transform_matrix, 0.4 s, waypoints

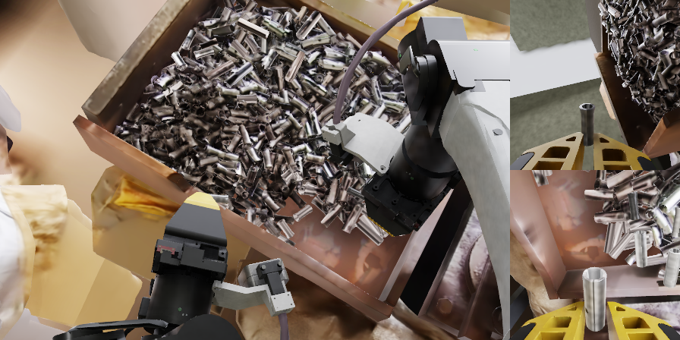R 335 -127 106, -13 2 -99, 89 -43 -12, 13. L 265 73 162, 97 13 -18, -20 16 -97, 5. Camera 108 -28 702, 36 10 -93, 27 -96 0
right matrix: 0.429 0.894 -0.128 0.335 0.902 -0.430 0.021 -0.127 -0.037 -0.125 -0.992 0.106; gripper: 0.013
left matrix: 0.098 -0.204 0.974 0.265 -0.979 0.156 0.131 0.073 -0.179 -0.966 -0.185 0.162; gripper: 0.005

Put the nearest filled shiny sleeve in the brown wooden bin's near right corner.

right matrix: -0.283 0.946 -0.157 0.341 0.956 0.292 0.031 -0.130 0.075 -0.141 -0.987 0.132; gripper: 0.000
left matrix: 0.120 -0.195 0.973 0.288 -0.978 0.146 0.149 -0.003 -0.171 -0.970 -0.174 0.150; gripper: 0.000
